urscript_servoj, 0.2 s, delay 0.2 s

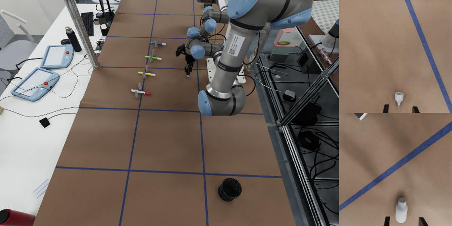R joints 4 -62 111 -114 70 -49, 264 -178 54, 37 -33 -87, 67 75 0, 47. L joints -16 -124 -103 -88 -101 -57, 276 81 53, 0 0 -100, -42 -91 0, 40. Camera 383 1114 1006, 2 -57 -82, -100 -3 0
servoj([0.0672, -1.0889, 1.9434, -1.9836, 1.2161, -0.8594]) # right
rq_move(117) # right
servoj([-0.2775, -2.1565, -1.8022, -1.5361, -1.7591, -0.9880]) # left
rq_move(139) # left

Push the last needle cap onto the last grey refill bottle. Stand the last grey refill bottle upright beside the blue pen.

servoj([0.0850, -1.1110, 1.8899, -1.9075, 1.2250, -0.8760]) # right
servoj([-0.2701, -2.1538, -1.7381, -1.6025, -1.7526, -0.9950]) # left
rq_move(138) # left
